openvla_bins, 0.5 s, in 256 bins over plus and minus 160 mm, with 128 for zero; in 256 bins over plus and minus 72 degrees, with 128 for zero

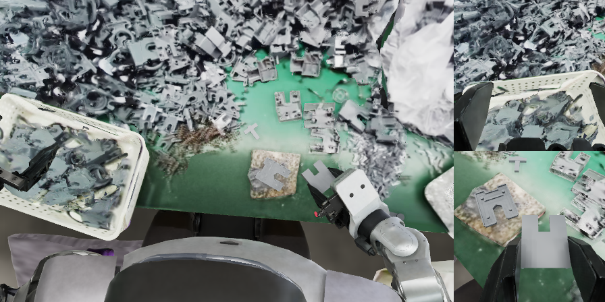R 155 48 680, -46 -49 74, 79 -60 10, 38. L -268 -21 552, 38 -62 69, 89 44 -9, 81. Camera 723, 0 -16 -99

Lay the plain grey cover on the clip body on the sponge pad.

124 128 123 128 125 110 87 128 128 128 128 128 128 255
